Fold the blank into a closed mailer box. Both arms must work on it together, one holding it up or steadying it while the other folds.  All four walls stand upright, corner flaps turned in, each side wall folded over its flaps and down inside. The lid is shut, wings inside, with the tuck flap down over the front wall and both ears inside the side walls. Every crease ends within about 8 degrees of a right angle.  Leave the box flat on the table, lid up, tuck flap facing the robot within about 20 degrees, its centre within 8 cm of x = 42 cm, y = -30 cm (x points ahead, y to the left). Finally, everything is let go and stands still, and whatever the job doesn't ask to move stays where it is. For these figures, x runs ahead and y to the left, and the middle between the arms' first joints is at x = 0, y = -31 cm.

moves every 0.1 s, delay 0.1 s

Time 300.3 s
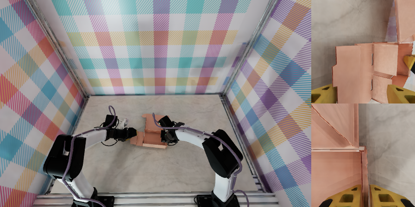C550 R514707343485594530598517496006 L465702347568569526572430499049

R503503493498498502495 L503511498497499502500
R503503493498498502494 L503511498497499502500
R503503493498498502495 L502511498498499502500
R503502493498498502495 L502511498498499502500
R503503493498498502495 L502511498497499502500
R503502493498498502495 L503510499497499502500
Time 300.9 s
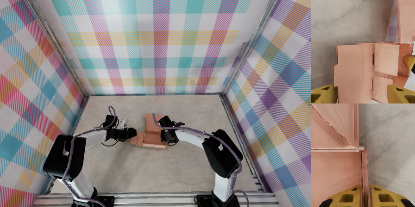C550 R514707343485594530598517496006 L465702347568569526571430499049

R503503493498498502495 L503510499498499502500
R503503493498498502495 L502510499498499502500
R503503493498498502495 L502510499498499502500
R503503493498498502495 L503510499497499502500
R503502493498498502495 L503510499497499502500
R503502493498498502495 L502510499498499502500
R503502493498498502495 L503510499498499503500
R503503493498498502495 L502510499498499503500
R503503493498498502495 L502510499498499502500
R503502493498498502495 L502510499498499502500
R503503493498498502495 L503510499498500502500
R503502493498498502495 L502510499497499502500
R503502493498498502495 L502510499497499502500
R503503493498498502495 L502510499497500502500
R503503493498498502495 L502510499497499502500
R503502493498498502495 L502510499497499502500
R503502493498498502495 L503507498497499502500
R503503493498498502495 L503504497496499502500
R504503493498498501495 L503502497496499503500
R505503492498498501495 L503499497496499504500
R506504492498498497495 L504499498496498508494
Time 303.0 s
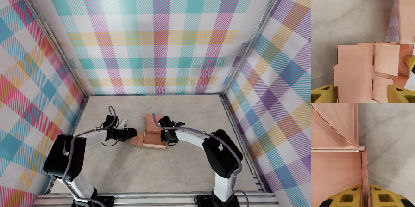C550 R514707343485594530598517496006 L465703346567569526572430500049

R507505492497498494495 L506498499497498512494
R507505492497498492495 L508495501499498514500
R507505493497499490495 L509493502500498514500
R507505494498499489495 L507493502500498513500
R507506494498499490495 L506493502500497511500
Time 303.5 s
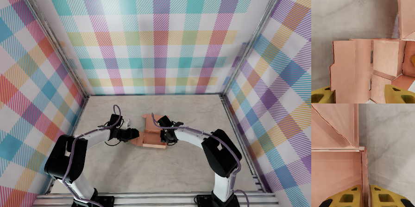C550 R514707343487595529599514496006 L468703345560577524579439500044

R508506493497499490494 L505493502499497510500
R508506494497499492495 L504493502499497508500
R505506495498499492495 L504492503500498505500
R503506495498499492495 L504492503501498502500
R503506495498500492495 L503493502
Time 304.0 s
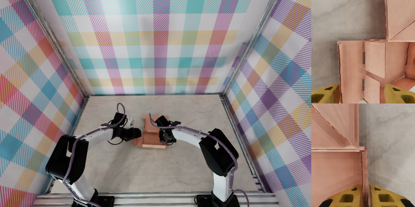C550 R513707343492595529600509497006 L470702345554581524583445500044

R505507494498500494495 L503493502
R505507494498500496495 L503493502
R505507494498500496495 L503493502
R505507494498500496494 L503493502
R505507494498500497495 L502494502
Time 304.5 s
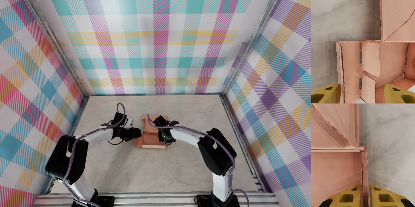C550 R513707343496596529600505497006 L470702345554581524583445501044

R505507494497500497495 L501495503
R505507494497500497495 L501496503
R505507494497500497495 L501496502
R505507494498500497495 L501496502
R505507494498500497495 L501496503
R505507495498500497495 L501496503
R505507494498500497495 L501496502
R505507494498500497495 L501496503
R505507494498500497495 L501496502
R505507494498500497495 L501496503
R505507494497500497495 L501496502
R505506494498500497495 L501496503
R505506495498500497495 L501496503
R504506495498500497495 L501496502
R504506495498500498495 L501496502
R504506495498500498495 L501496503
R504506495498500498495 L501496503
R504506495498500498495 L501496503
R504506495498500498495 L501496503
R504506495498500498495 L501496502
R504506495498500498495 L497500502500499505484
R504506495498500498495 L493504502500499507484
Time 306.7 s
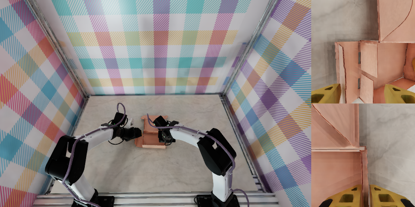C550 R513707343496595530600505497006 L470702346553581525584445501040

R504506495498500498495 L492506501500499507491
R504506495498500498495 L491509499500500508500
R504506495498500498495 L491511499500501508500
R504506495498500498495 L492512498500502508500
R504506495498500498495 L493511498499502506500
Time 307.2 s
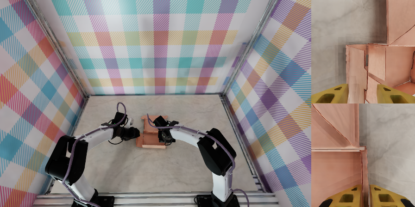C550 R513707343496595530600505497006 L468703346547584527587451502028

R504506495498500498495 L494512497499502506500
R504506495498500498495 L494514496498502506500
R504506495498500498495 L494515496498503507500
R504506495498500498495 L495515495498503506500
R504506495498500498495 L496514495497502505500
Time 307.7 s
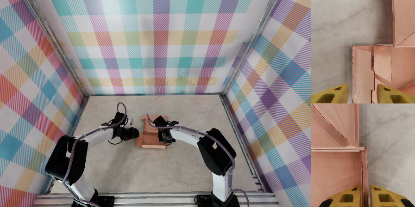C550 R513707343496595530600505497006 L467703347544585528589454501028

R504506495498500498495 L497513495497502504500
R504506495498500498495 L498513495497502503500
R504506495498500498495 L498513495497502503500
R504506495498500498495 L498512495497502503500
R504506495498500498495 L498513495497502503500
R504506495498500498495 L498513495497502503500
R504506495498500498495 L498513495497502503500
R504506495498500498495 L498512495497502503500
R504506495498500498495 L498513495497502503500
R504506495497500498495 L498512495497501502500
